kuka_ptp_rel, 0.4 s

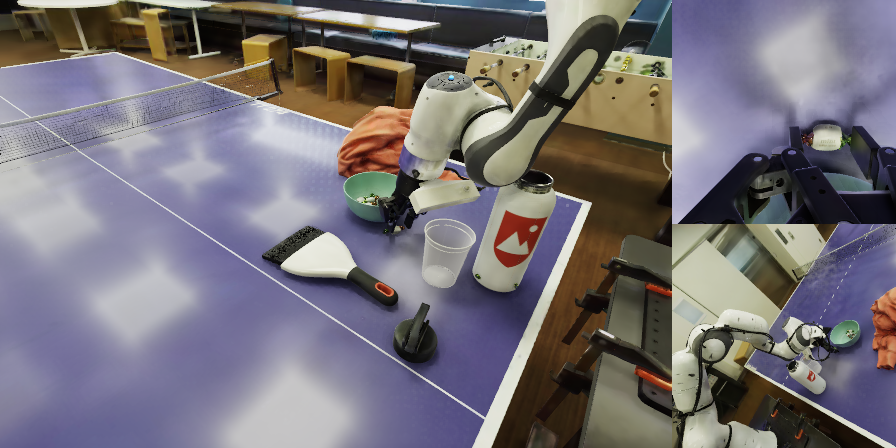R joints -16 43 8 -116 -48 165 65, 610 -41 27, 18 -10 -98, 51 86 0, 41. Camera 328 588 506, 48 -65 -58, -79 -61 2

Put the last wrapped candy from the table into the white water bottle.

PTP_REL {A1 0.10, A2 0.08, A3 -0.12, A4 0.09, A5 -0.12, A6 0.05, A7 0.14}
GRIP(37.7)
